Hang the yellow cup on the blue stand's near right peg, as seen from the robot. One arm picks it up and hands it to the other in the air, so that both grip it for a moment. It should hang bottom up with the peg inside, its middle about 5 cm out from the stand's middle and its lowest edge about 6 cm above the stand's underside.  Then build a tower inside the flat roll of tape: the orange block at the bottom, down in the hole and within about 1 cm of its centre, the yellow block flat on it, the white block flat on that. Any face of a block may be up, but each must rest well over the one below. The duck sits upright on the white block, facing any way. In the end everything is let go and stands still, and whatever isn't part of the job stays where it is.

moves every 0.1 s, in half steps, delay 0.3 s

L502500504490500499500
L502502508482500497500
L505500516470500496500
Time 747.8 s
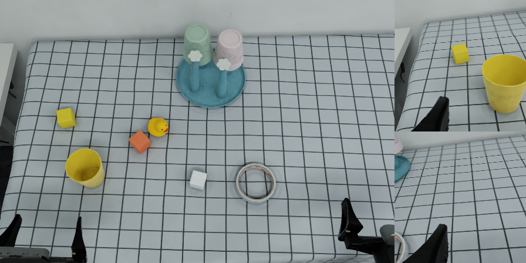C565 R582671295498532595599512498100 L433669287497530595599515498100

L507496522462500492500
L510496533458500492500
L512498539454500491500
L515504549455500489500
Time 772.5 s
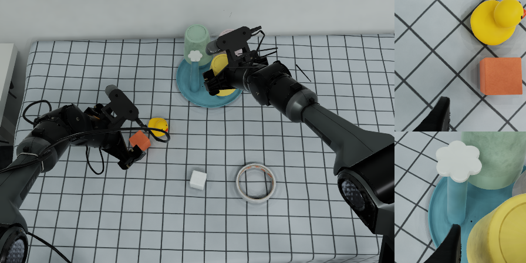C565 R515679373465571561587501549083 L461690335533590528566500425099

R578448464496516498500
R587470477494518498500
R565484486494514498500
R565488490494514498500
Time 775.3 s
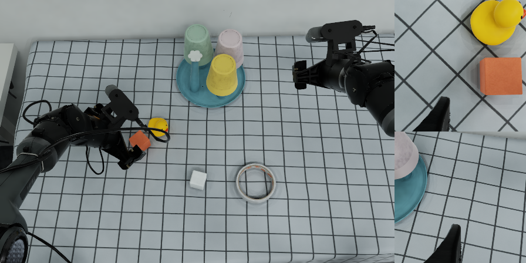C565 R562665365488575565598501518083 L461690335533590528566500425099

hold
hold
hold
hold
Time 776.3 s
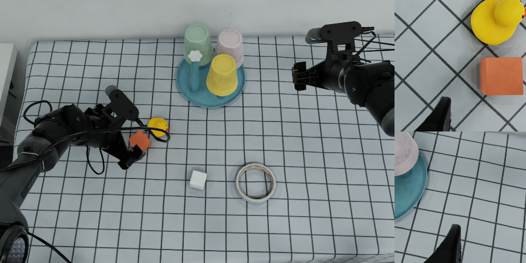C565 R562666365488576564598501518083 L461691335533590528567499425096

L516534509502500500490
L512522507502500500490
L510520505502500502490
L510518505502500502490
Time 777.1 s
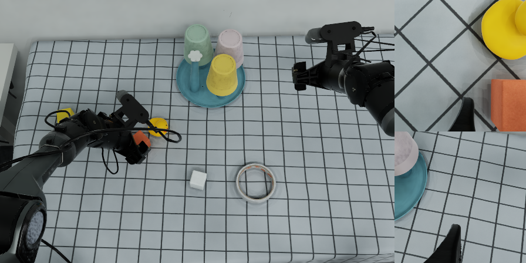C565 R562666365488576564598501518083 L464702339532590529568499427067

L508506506
L508502506
L506498504
L506498504
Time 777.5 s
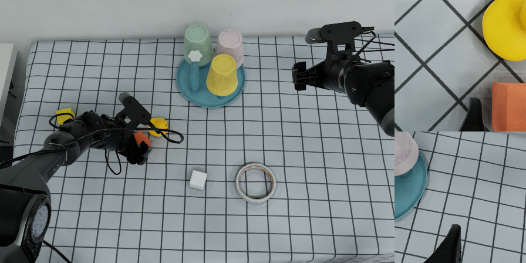C565 R562666365488576564598501518083 L465705339532590528569498428060

L506498504
L506498504
L504498502
hold
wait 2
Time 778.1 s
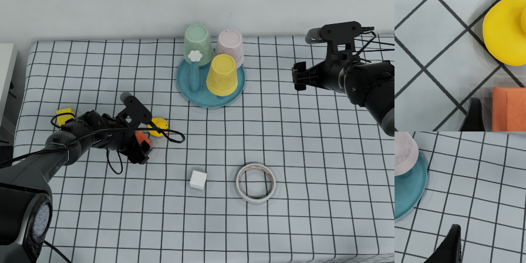C565 R562666365488576564598501518083 L466705340532590529569499427060

hold
L500500500500500500495
L500500500500500500495
L500500500500500500492
L500500500500500500492
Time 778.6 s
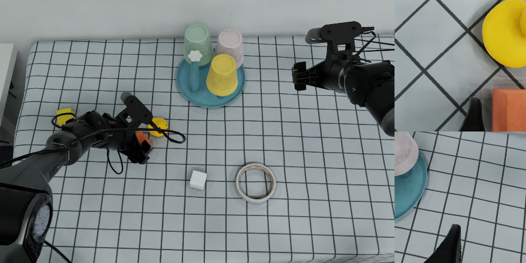C565 R562666365488576564598501518083 L466705340532590529568499427058

L500500500500500500492
L500500500500500500492
L500500500500500500492
L500500500500500500492
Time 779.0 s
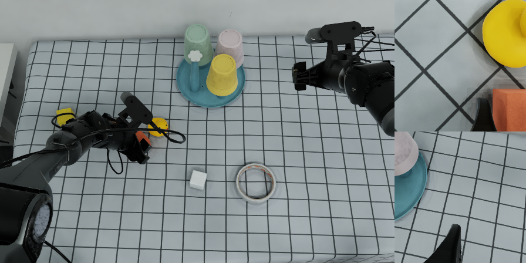C565 R562666365488576564598501518083 L466705340532590529568499427047

L500500500500500500492
L500500500500500500492
L500500500500500500492
L500500500500500500492
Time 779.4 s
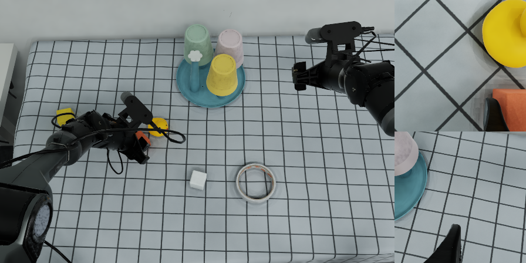C565 R562666365488576564598501518083 L466705340532590529568499427035

L500500500500500500492
L500500500500500500492
L500500500500500500495
L500500500500500500506
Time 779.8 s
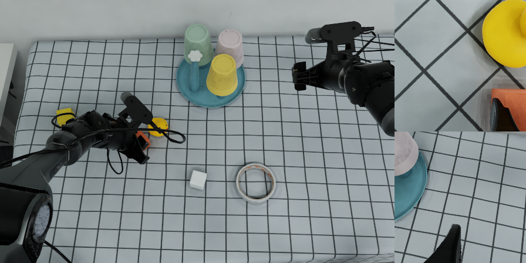C565 R562666365488576564598501518083 L466705340532590529568499427029

L502474498
L504446498
L537422486
L568414474500498500500
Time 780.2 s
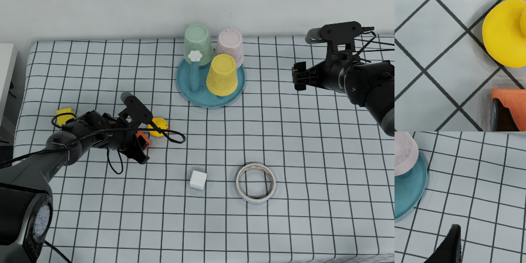C565 R562666365488576564598501518083 L466705340532590529568499427029

L584434465
L582456465498496500500
L576468468
L549478477
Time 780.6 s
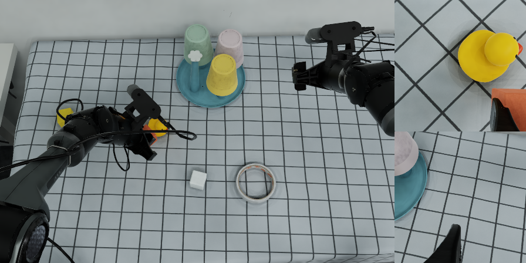C565 R562666365488576564598501518083 L473694338532590530568500427029

L551482479498496500500
L559484477
L574484472498494500500
L553488479
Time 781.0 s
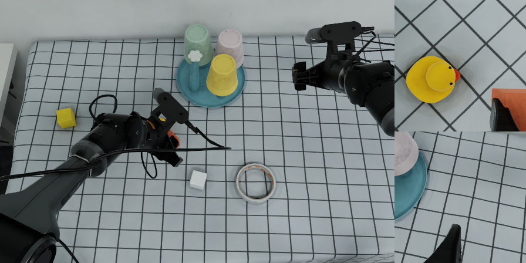C565 R562666365488576563598501518083 L486690333532590530569500427029

L553496479
L559502477
L572504472498494500500
L551502479
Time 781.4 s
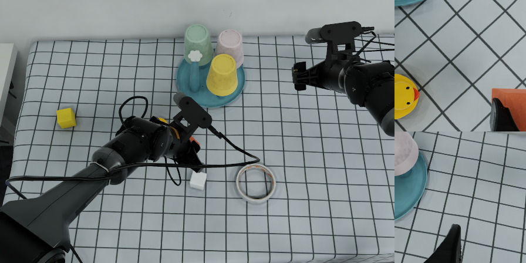C565 R562666365488576564598501518083 L496687330532590530570499428029

L551506481
L559508481
L574510474
L553508481
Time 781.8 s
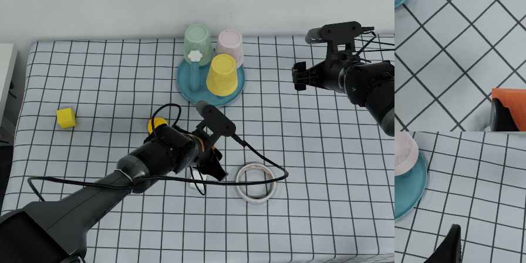C565 R562666365488576563598501518083 L508688325532590530571498429029

L551514481500496502500
L551518483500494502500
L555522481
L549520483
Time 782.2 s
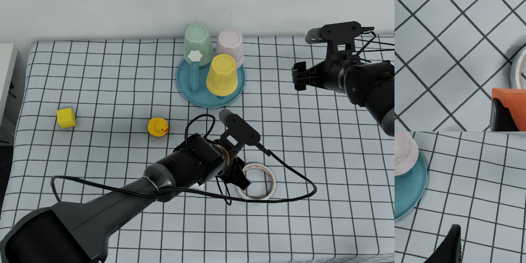C565 R562666365488576563598501518083 L518689322532590530571498429029

L527512491
L518512495
L516512497
L518514497
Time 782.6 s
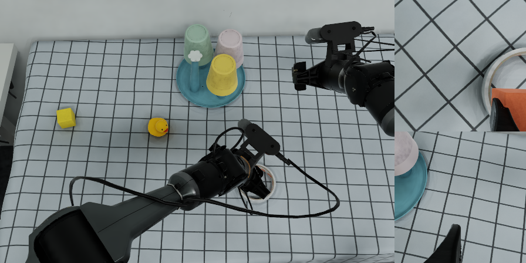C565 R562666365488576563598501518083 L527693318532590531572498430029

L516514497
L512512499
L512510499
L512508501502496500500
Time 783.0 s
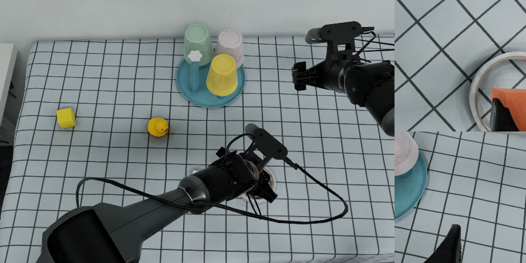C565 R562666365488576563598501518083 L530695317531590531572499431029

L514508501
L512504503
L508502504
L504498504
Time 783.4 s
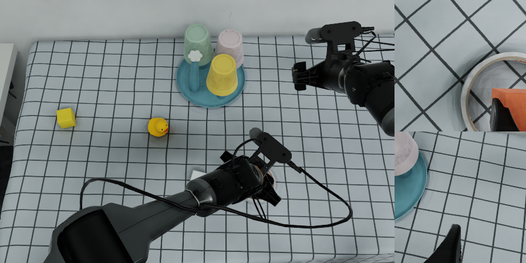C565 R562666365488576563598501518083 L533698316530590531573499431029

L502496504
L502496506
L502496506
L502498504
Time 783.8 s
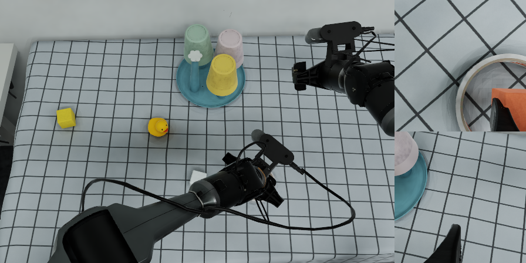C565 R562666365488576563598501518083 L533698316530590531573499432029

hold
hold
hold
hold
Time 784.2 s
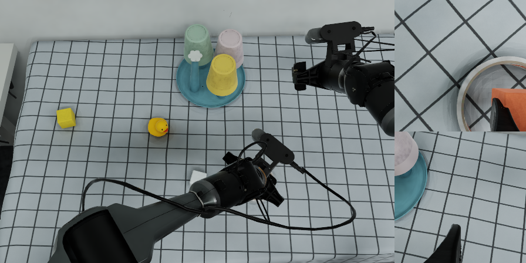C565 R562666365488576563598501518083 L533698316530590532573499432029

L500512500
L500520500
L500526500
L496522498
L492522496
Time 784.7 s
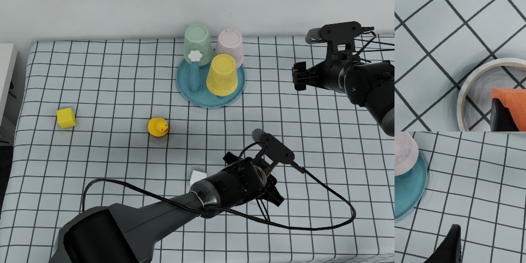C565 R562666365488576563598501518083 L534699317531590532573499432029

L492522494
L492526494
L492528494
L492526494
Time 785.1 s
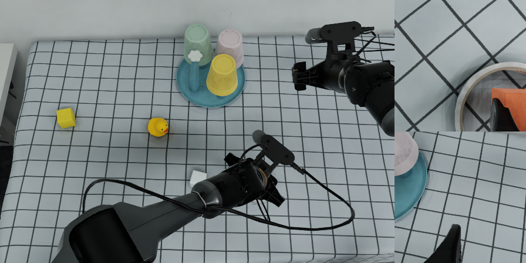C565 R562666365488576563598501518083 L535701317531589532573499432029

L492520496
L492514496
L492510496
L492508496
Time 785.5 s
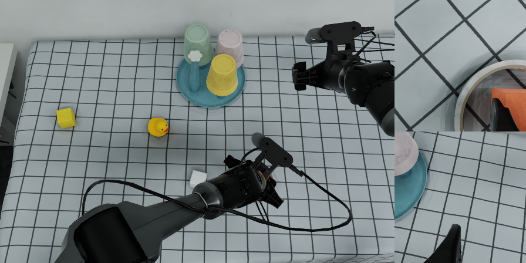C565 R562666365488576563598501518083 L535704317531589532573499432029

L490508493
L492506496
L496504498
hold
hold
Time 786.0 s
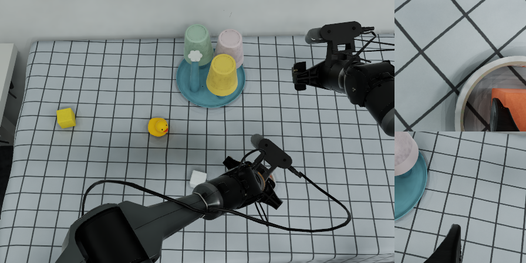C565 R562666365488576563598501518083 L534705316530590532573500432029

L500500500498500500523
L500500500498500500523
L500500500498500500513
hold
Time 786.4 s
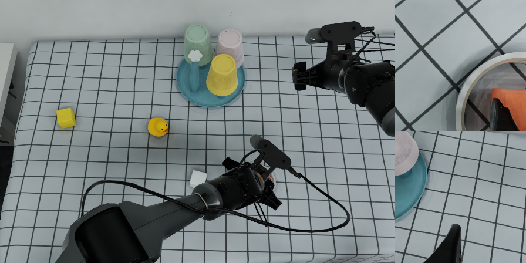C565 R562666365488576563598501518083 L534705316530590532573500432037

hold
hold
L494472498
L490446495
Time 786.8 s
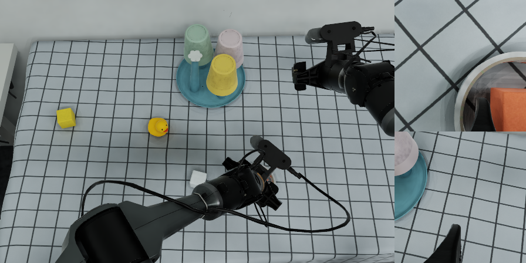C565 R562666365488576563598501518083 L534705316530590531573499432050

L462422502500490500500
L437408510502482498500
L417428517502476498500
L407456523500474500500
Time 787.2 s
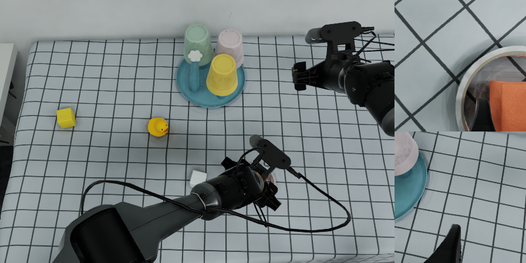C565 R562666365488576563598501518083 L532700315529591531574499432050

L407476523500474502500
L433486516500482502500
L435486516500484502500
L429486518500482500500
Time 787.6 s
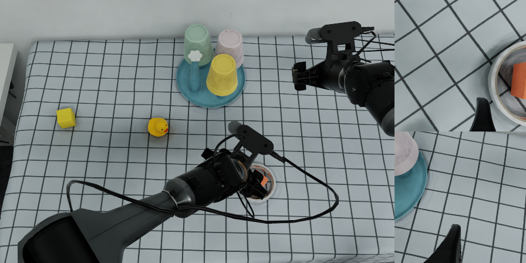C565 R562666365488576563598501518083 L519690318526590535582498442050

L415484521500478500500
L435488516500482500500
L437488516502482500500
L431490518502482500500
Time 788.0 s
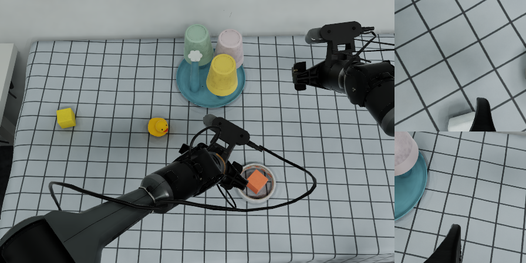C565 R562666365488576563598501518083 L508688321522590537587499450050

L417490523502478500500
L437490520502484498500
L439490521502484498500
L433490520502484498500
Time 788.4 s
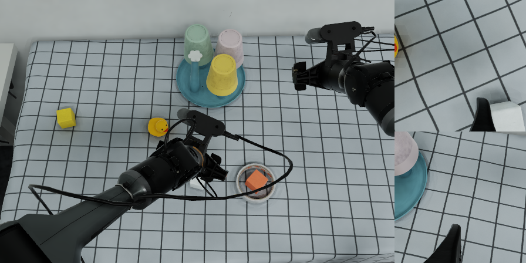C565 R562666365488576563598501518083 L497687324518591539591500459050

L421490524502480498500
L441492517502486498500
L443494517502486498500
L437494520502484498500
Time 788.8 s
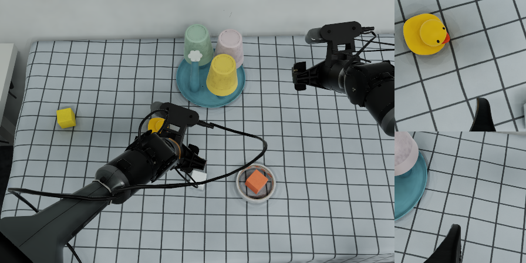C565 R562666365488576563598501518083 L487686327514590540595500468050

L423494524502480498500
L441494519502486498500
L441496517502486498500
L435496520502484498500
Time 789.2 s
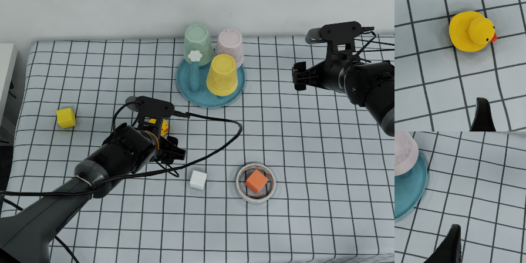C565 R562666365488576563598501518083 L476685330510590541597500477050

L421496524502480498500
L441496517502486500500
L443498517504486500500
L437498520504484500500
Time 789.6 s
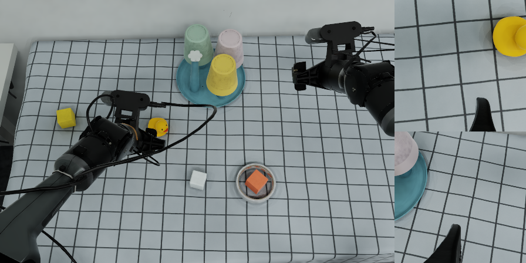C565 R562666365488576563598501518083 L463685334506591542599499488050

L420500526502480500500
L441500519502486500500
L443504521502486498500
L436504526502484498500
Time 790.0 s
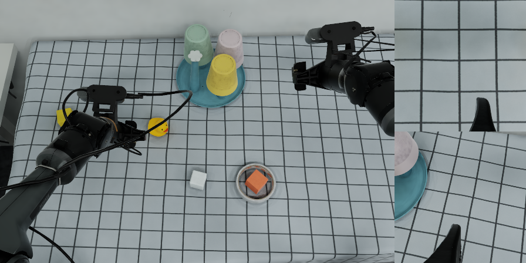C565 R562666365488576563598501518083 L452685337501590543600500498050

L422504534502480498500
L442502527504486500500
L442504527504486500500
L442508527504486500500
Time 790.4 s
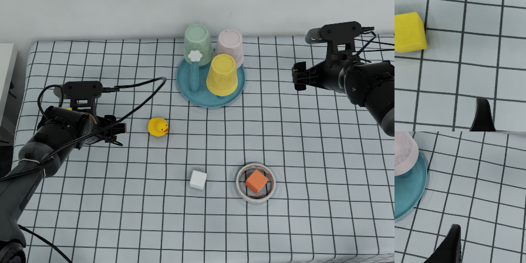C565 R562666365488576563598501518083 L441686340497591542600499508050

L438508531502484500500
L442506527502484500500
L455506523502488500500
L463508518502490500500
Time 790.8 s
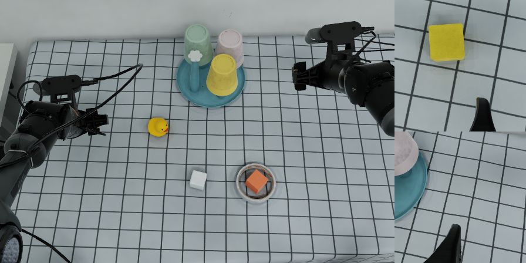C565 R562666365488576563598501518083 L431688343493591542599500516050

L471508516502492500500
L477506515504494500500
L481502515504494500500
L481500515504494500500
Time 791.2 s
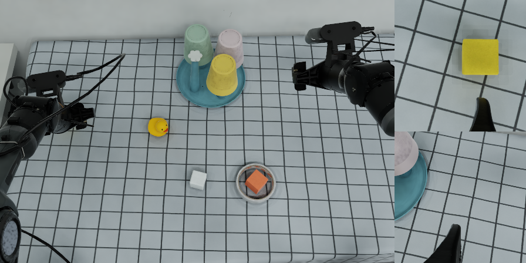C565 R562666365488576563598501518083 L425690346491591541597500522050

L481500515504494500500
L479502513504494500500
L483502511
L489500509
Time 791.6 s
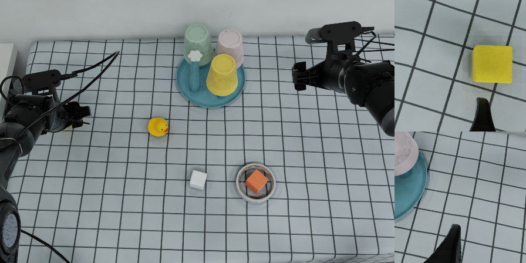C565 R562666365488576563598501518083 L423691347490591541597500524050

L493496510
L496494508
L496494508
L496496508
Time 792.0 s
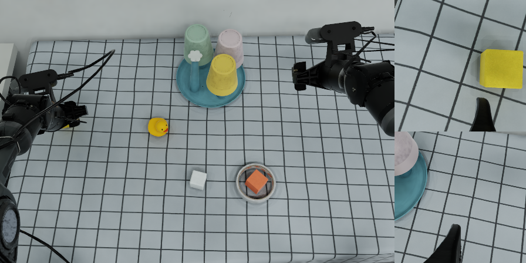C565 R562666365488576563598501518083 L421691347489590541597500526050

L498496506
L498498504
hold
hold
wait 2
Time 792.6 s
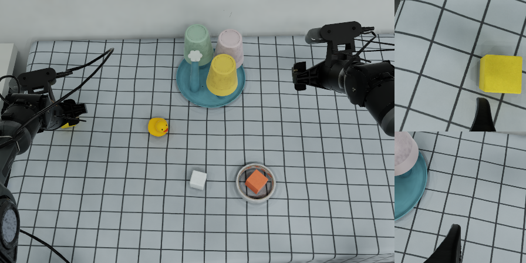C565 R562666365488576563598501518083 L420691348489590542596499526050

L498518508500502500508
L495538518500502500508
L495548522500504500505
L495546522
L495538520
L497528516
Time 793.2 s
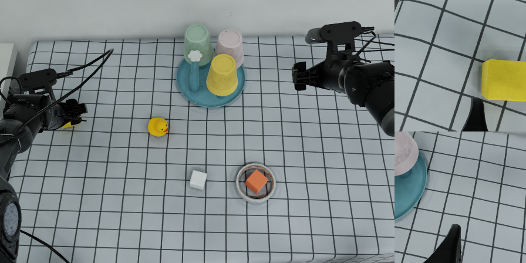C565 R562666365488576563598501518083 L420696350489590542596499527058

L497518510
L500514508
L498514508500504500500
L498514508
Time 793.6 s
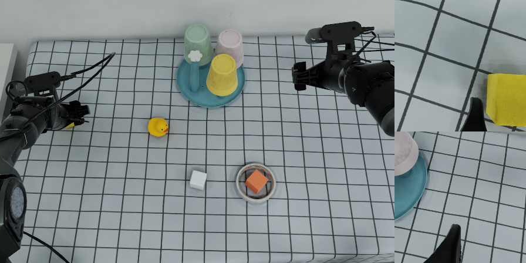C565 R562666365488576563598501518083 L419701353490590542597499526058

L498516508
L500516508
L502512508
L502506504
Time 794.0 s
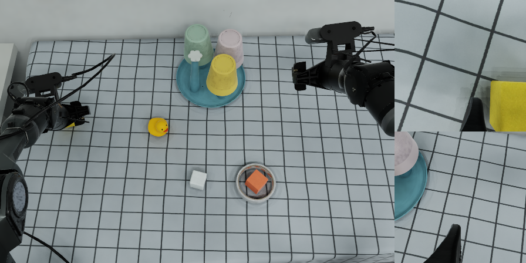C565 R562666365488576563598501518083 L418704354490590542597499525058

hold
hold
hold
L502500500500504502495
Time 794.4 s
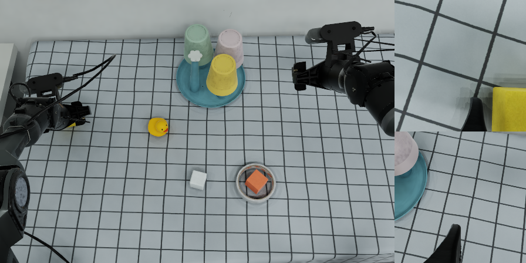C565 R562666365488576563598501518083 L418706355490590542597499525058

L502500500500504502495
L502500500500502500492
L502500500500502500492
L500500500500502500492
L500500500500500500492
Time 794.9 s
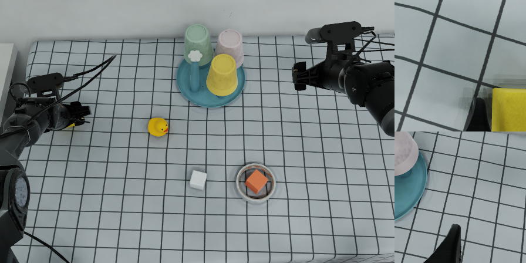C565 R562666365488576563598501518083 L418705355490590543597499524053

L500500500500500500492
L500500498500498500492
L500500500500500500492
L500500500500500500492
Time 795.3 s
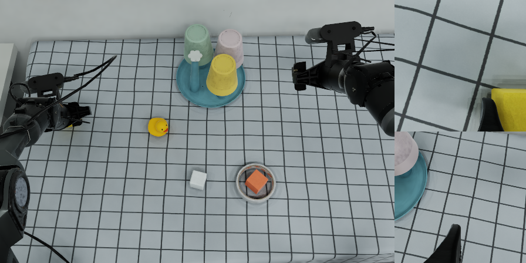C565 R562666365488576563598501518083 L418705355490590543597499523041

L500500498500500500492
L500500498500500500492
L500500500500500500492
L500500498500500500495
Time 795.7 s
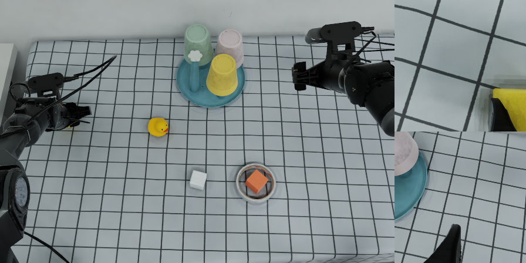C565 R562666365488576563598501518083 L418705355490590543597499523029

L500502498500500500495
L504474498500500500506
L506448496
L531438486498504500500
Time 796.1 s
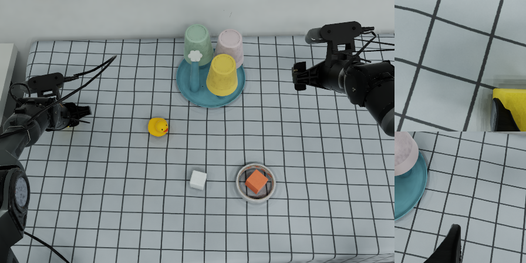C565 R562666365488576563598501518083 L418705355490590543597499523028

L553438481498508500500
L571446478500510500500
L580462470498510500500
L580476465496508500500
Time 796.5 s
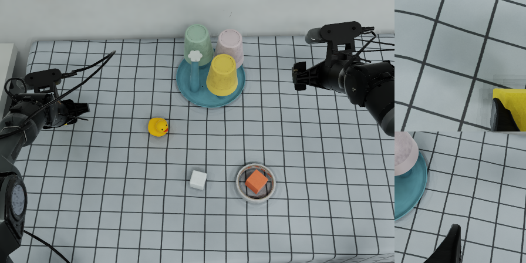C565 R562666365488576563598501518083 L420699354490590543597499523028

L582480463496508500500
L558488471496506500500
L558488471496506500500
L564488468496508500500
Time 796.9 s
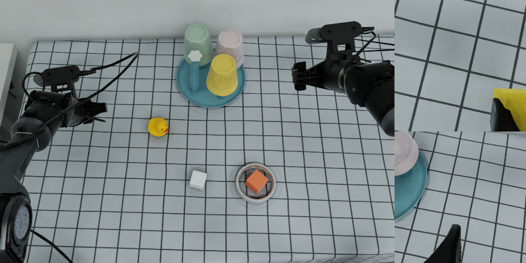C565 R562666365488576563598501518083 L433692351494589544599499517028

L578488464498508502500
L558490471498506502500
L558492471498506502500
L564492468496506502500
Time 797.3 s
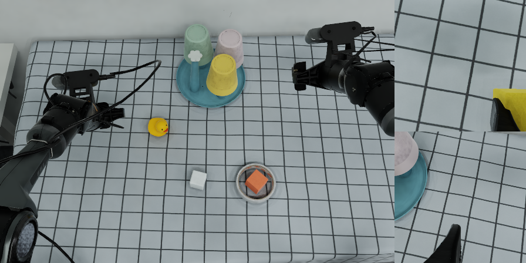C565 R562666365488576563598501518083 L446689347496590544599498512028

L576492464496508500500
L556494471498506500500
L556494471498506502500
L562494469498506502500
